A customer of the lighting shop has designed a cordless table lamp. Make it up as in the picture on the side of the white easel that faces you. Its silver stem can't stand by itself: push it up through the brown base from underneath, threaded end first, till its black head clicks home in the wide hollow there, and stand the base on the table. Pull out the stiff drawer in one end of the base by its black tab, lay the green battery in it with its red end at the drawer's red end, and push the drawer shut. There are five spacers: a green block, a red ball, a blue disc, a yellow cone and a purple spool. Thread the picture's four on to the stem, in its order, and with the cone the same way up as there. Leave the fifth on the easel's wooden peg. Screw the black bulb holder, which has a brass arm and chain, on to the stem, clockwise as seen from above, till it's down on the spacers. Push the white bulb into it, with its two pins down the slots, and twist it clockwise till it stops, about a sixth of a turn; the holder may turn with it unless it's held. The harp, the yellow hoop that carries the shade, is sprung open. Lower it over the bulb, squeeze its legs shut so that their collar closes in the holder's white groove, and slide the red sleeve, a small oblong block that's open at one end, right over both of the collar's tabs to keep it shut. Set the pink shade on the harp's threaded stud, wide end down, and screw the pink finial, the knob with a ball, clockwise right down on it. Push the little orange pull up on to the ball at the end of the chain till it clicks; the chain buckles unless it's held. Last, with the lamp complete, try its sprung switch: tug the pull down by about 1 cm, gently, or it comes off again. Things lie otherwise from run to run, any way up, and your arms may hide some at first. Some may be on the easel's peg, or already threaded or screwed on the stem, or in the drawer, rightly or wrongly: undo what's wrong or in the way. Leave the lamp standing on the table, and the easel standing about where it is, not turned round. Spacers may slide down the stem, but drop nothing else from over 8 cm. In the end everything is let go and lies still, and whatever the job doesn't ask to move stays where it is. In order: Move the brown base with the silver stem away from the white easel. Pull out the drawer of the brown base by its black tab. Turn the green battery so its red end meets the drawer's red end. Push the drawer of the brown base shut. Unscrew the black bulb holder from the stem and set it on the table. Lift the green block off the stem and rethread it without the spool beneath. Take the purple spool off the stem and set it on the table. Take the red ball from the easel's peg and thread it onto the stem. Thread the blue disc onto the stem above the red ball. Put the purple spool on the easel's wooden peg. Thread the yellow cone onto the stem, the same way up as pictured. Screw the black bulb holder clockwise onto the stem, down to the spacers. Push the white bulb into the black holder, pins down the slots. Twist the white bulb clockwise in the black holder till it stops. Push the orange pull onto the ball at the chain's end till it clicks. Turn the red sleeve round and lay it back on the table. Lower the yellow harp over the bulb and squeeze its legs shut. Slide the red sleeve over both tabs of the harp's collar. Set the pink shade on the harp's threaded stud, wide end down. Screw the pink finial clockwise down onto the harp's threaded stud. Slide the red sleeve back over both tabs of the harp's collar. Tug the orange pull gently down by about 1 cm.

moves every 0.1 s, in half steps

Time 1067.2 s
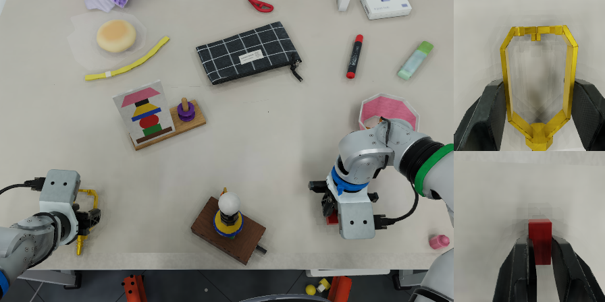C564 R550663297500597476401498490018e572600279 L435666299504587549600500492046e430597242

R510494517499436494490 L496506498
R510498517497438492490 L498506498
R508520515499460494490 L498506498
R509536511502482496490 L498506498
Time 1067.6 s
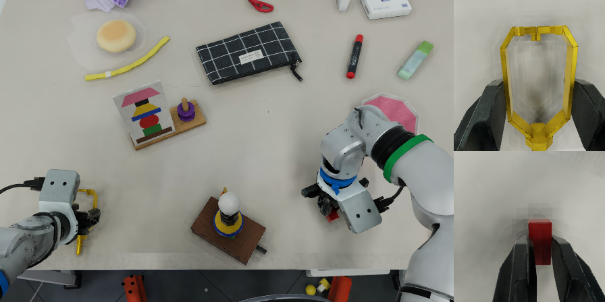C564 R550665298511596475409500459018e565604283 L435666299504587549600500492046e430597242

R509528509 L498506498
R503508510 L498506498
R501498510 L498506498
R501498506 L498506498
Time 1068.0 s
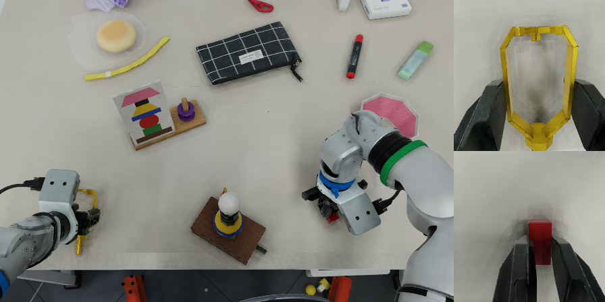C564 R550668299512596476410501457018e565607283 L435666299504587549600500492046e430597242

R502498504 L498506498
R502498504 L498506498
R502498504 L500504498
R502498504
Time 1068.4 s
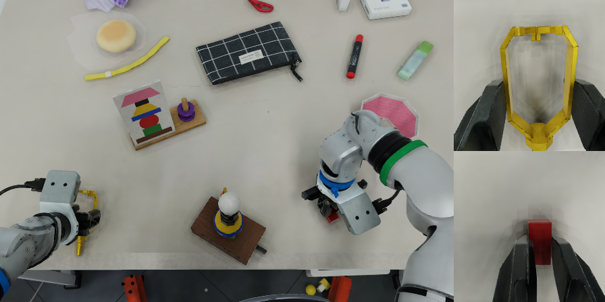C564 R550668299512596476409501458018e565607283 L435667298504587548600500492046e430597243

R502498504
R502498504
R502498504
R502498504
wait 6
R502498500500502500516 L500500500500500500538
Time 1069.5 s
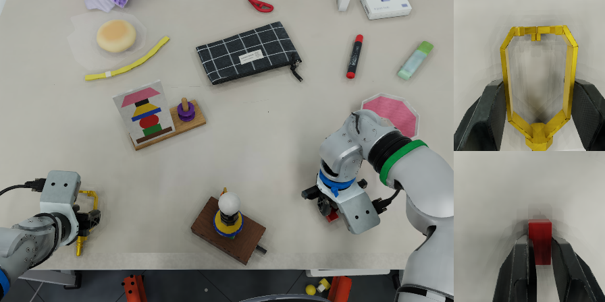C564 R550668299512597477409501458018e565607283 L435667298504587548600500492048e430597243

R502498500500500500516 L500500500500500500538
R502500500500500500514 L500500500500500500532
L500500500500500500511
hold
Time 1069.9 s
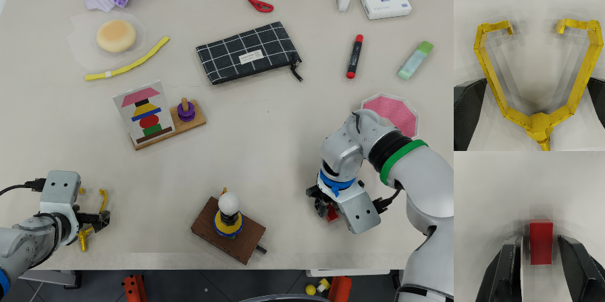C564 R550667299512596477409501458033e565607283 L435667298504587549600500492082e430597242

hold
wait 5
R492466503497508506500 L498466484502502502500
R481432506495516511500 L498434468502506504500
R470430495491534525500 L496434477508524517500
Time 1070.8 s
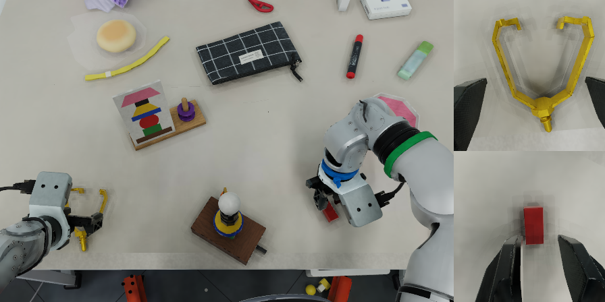C564 R548660301506597476407496463033e565603283 L433660295502587550600503491082e429594238

R468454478484546532500 L500456500515540528500
R473480473482554536500 L498474516518550536500
R470490477482554536500 L495472526522550537500
R479500486484558532500 L495474528522552539500
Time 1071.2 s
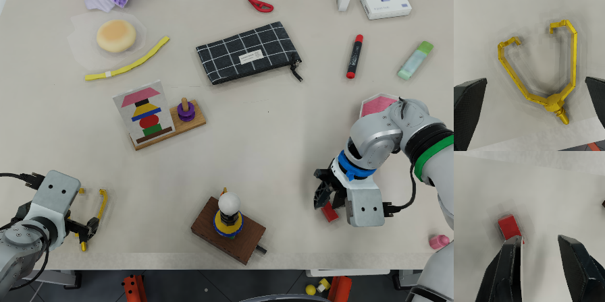C564 R545656297478593471403476495033e571599279 L433656297501582557591524465082e429593234

R485506486483558530500 L493476525522552539500
R489510489483558530500 L494480519520552540500
R491510491483560530500 L496484518518552540500
R493510493483560528500 L498488516516552540500
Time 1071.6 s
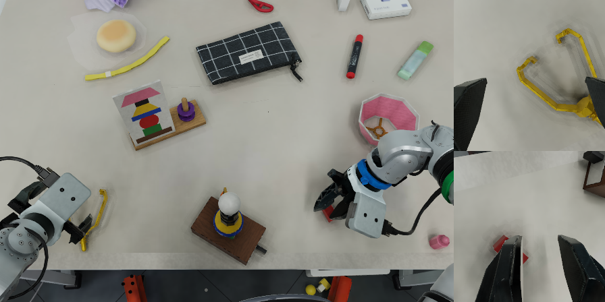C564 R545658295453585475413461531033e579601274 L433652301502575566568547444082e429593233

R494510495483560528500 L500490514514552540500
R496508496483560528500 L501492512514550540500
R498508496483560528500 L503494510514550540500
R498504496485560529500 L505496509512550540500
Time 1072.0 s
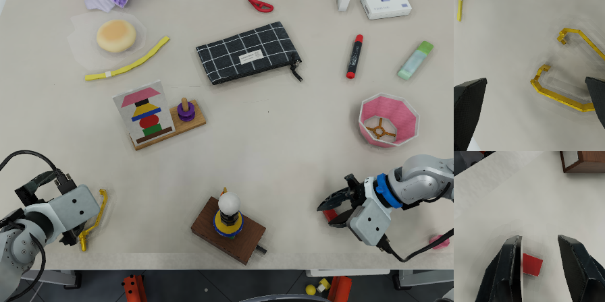C564 R546661294434574489437453563033e585602267 L433651303506570571536565433082e429593232

R500502496485560529500 L507498507510552541500
R500500496485560529500 L510498505508552541500
R502500496483560528500 L510500501506552541500
R502500496483562528500 L508500497504552541500
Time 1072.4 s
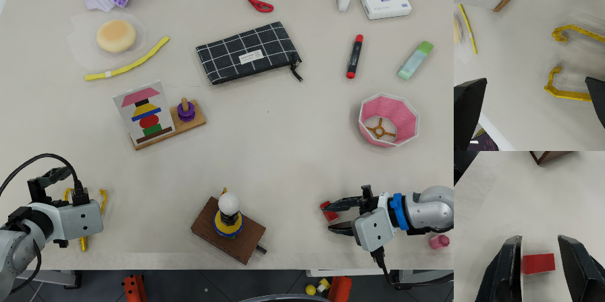C564 R547661293422562509472452583033e589602260 L435651304512569572498572431082e429594233

R504500496483562528500 L509502493502552540500
R504502496481562526500 L509502489500552540500
R506502497481562526500 L509500489499552542500
R509504495479562524500e512500465 L507498489499552542500
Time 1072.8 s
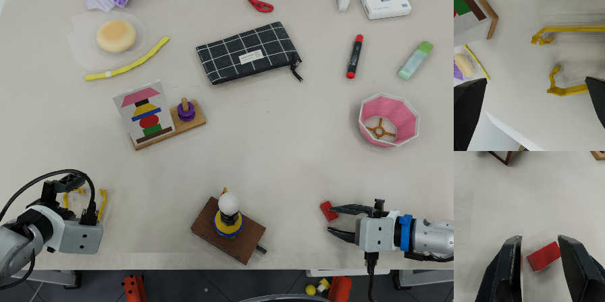C564 R548661292421552533511458590033e591602255 L437652302518573566460567437082e429593233

R509506493479562524500 L504498486499552542500
R508498499483562524500 L500502486497550542500
R506492505485562525500 L498502486497550542500
R513500493479564524500 L493506489495548544500
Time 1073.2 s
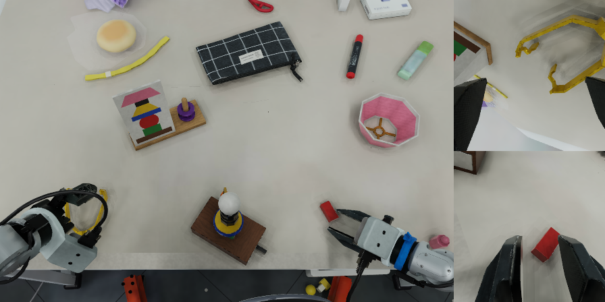C564 R549661291431546556548470583033e592602250 L438653299518579558428551453082e429593233

R516506486475564523500 L495508489495550544500
R518508484473562523500 L493510491493550544500
R518510482473562523500 L491510491493548544500
R518514482473562523500 L491512491491548543500
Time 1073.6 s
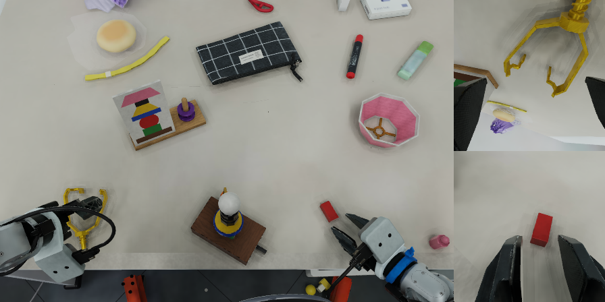C564 R552661290449545573578487562033e593602249 L437656296513586549407528476082e429593236

R516518482473562525500 L489512493491548543500
R508514485480540518500 L491512493491548543500
R504508486487520509500 L490512495491548543500
R501504488494506503500 L494506497495532530500
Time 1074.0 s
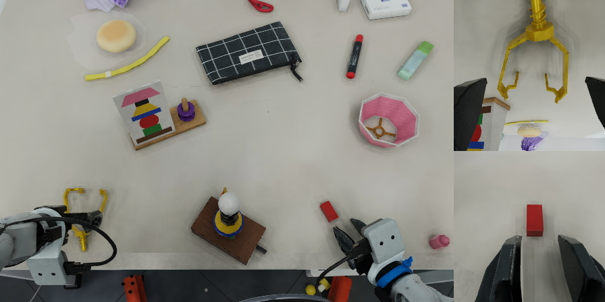C564 R553662290462547579590498544033e593604250 L435659294504591541400504502082e430593238

R499506488494502503500 L498500502498516514500
R499506488494502501500 L500496504
R499508488494502501500 L501494506
R500508486494500501500 L501494506
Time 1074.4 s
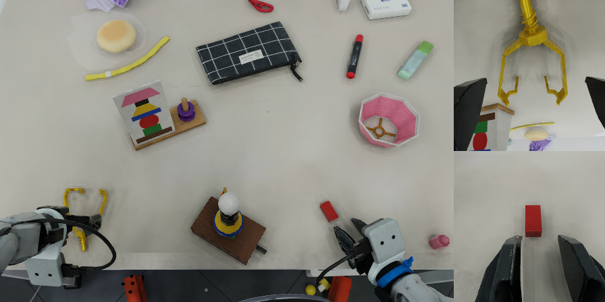C564 R553662290462547580590499543033e593604250 L435659294503592540400500507082e430593239

R498508486494500501500 L501494506
R498508486494500501500 L501494506
R499508488494502501500 L501494506
R499508488494500501500 L501494506
R500508486494500501500 L501496506
R500508486494500501500 L500498504
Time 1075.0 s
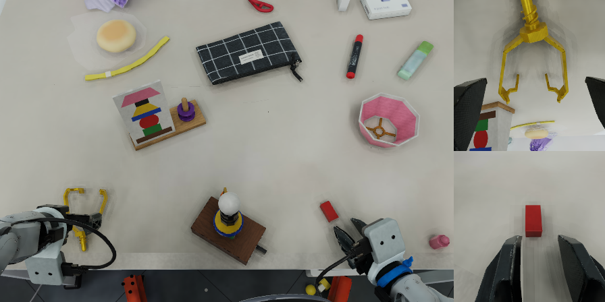C564 R553662290462547580590499543033e593604250 L435659294503592540400500507082e430593239

R499508488494502501500
R499508488494502501500
R499508488494502501500
R500508486494500501500
R500508486494500501500
R500508486494500501500
R499508488494500501500
R499508488494500501500
R499508488494502501500
R499506488494502501500
R499506488494500501500
R500506486494500501500
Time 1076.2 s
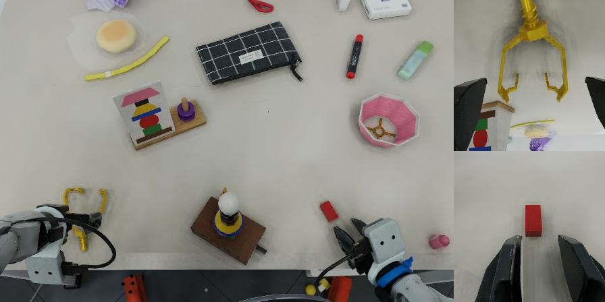C564 R553662290462547580590499543033e593604250 L435658295503591541400500507082e430593239

R499506488494500501500
R499506488494500501500
R499508488494502501500
R494514497494502501500 L503524510
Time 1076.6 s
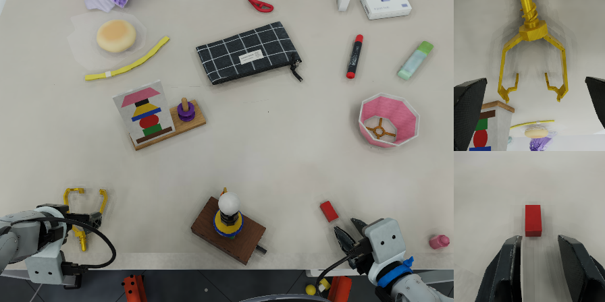C564 R553662290462547580590499544033e593604250 L435659295503591541400500507082e430594240

R487520507494502501500 L506548523500500502500
R486524515 L502554522
R488524519 L494544515
R493518509 L491524507
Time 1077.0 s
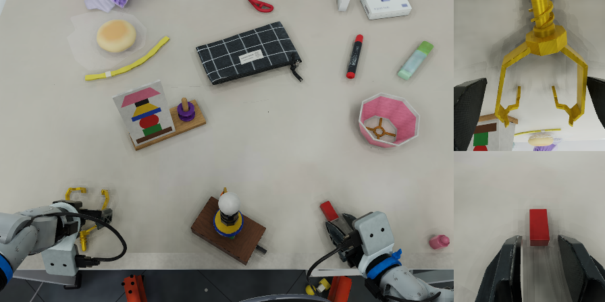C564 R550665293462547579590500544033e592607253 L437666299504591541400500508082e431597245

R498512500 L492512501
R501506494 L492504495498498502460
R499504494 L495504493498498502460
R497504492 L495504493498498502460
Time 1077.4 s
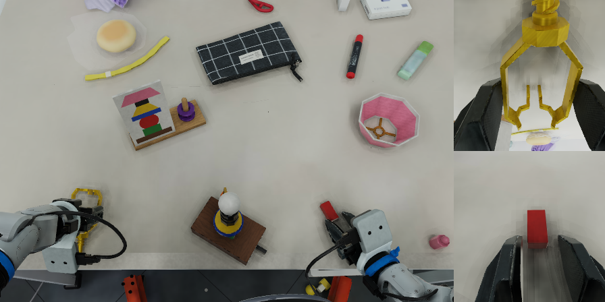C564 R551666294463548579590499543033e592608254 L436667300503591542400499507049e431597246

R497504492 L497506492496500502460
R497504492 L497506490496500500460
R497504492 L497506490496500500460
R497504492 L497506492496500502460
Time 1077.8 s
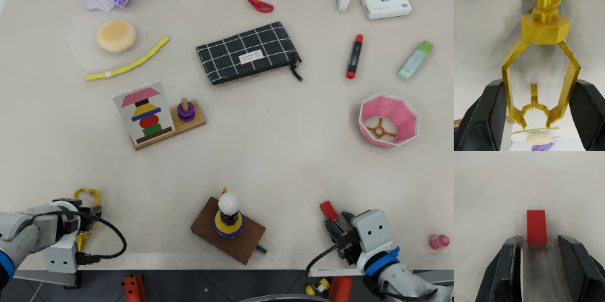C564 R551666294463548579590499543033e592608254 L436667300503591542400499508046e431597245

R497504492 L497482492
R497504492 L495464489
R497504492 L497454490
R499504492 L499470492
